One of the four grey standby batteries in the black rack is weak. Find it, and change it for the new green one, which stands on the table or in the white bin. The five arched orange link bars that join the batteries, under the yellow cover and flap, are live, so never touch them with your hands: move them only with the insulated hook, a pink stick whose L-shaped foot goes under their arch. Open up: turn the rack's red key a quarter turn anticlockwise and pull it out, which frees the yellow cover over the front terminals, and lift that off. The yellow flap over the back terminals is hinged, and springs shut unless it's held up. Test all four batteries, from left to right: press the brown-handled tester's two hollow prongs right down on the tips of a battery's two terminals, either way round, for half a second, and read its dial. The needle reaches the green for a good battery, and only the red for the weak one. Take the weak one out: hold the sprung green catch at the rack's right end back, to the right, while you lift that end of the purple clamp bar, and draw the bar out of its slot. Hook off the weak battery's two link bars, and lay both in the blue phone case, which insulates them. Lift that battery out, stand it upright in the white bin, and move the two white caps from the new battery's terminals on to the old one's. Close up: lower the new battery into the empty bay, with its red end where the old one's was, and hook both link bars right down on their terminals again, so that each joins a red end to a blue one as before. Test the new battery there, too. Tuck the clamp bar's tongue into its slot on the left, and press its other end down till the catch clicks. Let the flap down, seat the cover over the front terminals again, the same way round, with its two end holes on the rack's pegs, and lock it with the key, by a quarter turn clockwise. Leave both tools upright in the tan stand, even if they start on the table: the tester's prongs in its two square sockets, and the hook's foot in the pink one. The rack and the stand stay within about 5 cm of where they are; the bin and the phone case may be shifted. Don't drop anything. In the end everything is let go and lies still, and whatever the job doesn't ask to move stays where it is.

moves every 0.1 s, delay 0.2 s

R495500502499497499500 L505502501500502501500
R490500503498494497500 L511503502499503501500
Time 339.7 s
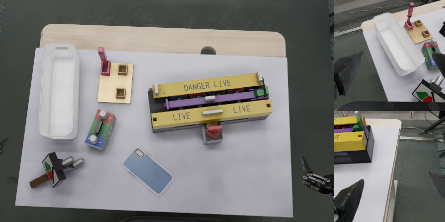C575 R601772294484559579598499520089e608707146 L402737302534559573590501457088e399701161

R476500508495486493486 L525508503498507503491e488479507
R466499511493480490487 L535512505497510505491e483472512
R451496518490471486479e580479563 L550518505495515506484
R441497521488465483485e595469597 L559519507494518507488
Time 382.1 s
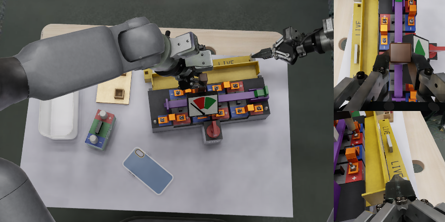C575 R562783365414552497497500600000e613701289 L528755336550586506511500401022e422645292

L502497502
L502497502
L502498501
L502498501
L502498501
L502498501
L502498501
L502498501
L501498501
L501498500
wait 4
L500503500
L500506501501500499490
L500509500
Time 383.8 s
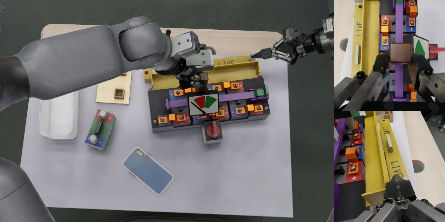C575 R562783365414552497497500600000e613701289 L528754336551586506512501401022e422644292

L498511498
L498511498e506498502
L498511499e507497502
L496511499
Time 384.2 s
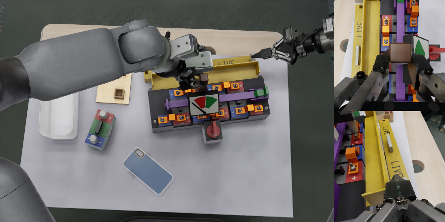C575 R562783365414552497497500600000e613701289 L528756337552585507512501401022e422645292

L494512498
L495508498
L496505498
L497505499
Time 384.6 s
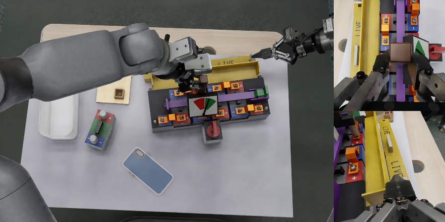C575 R562783365414552497497500600000e613701289 L528758336552585507512502401022e423645292

L497505499
L497505499
L497505499
L497505499
L497504499
L497504499
L497504499
L497504499
L497504499
L497499499
L497493499
L498484499
L501477499
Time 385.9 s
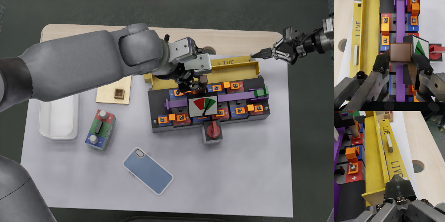C575 R562783365414552497497500600000e613701289 L528758336552585507512501401022e423645292

L512481501
L522487503
L530491504e526493507
L533494505e529495508
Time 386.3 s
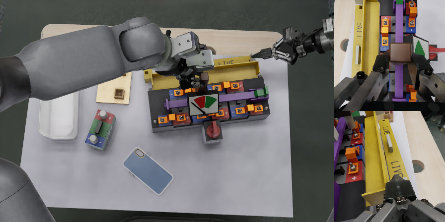C575 R562783365414552497497500600000e613701289 L531752336551586507512501401022e426641292

L527497505
L519499505
L509504503
L505507501
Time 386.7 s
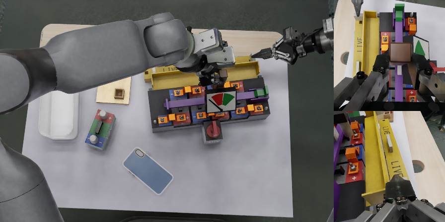C575 R562783365414552497497500600000e613701289 L540752338551586507511501401022e434640294

L502504501
hold
L502498501
L502498501
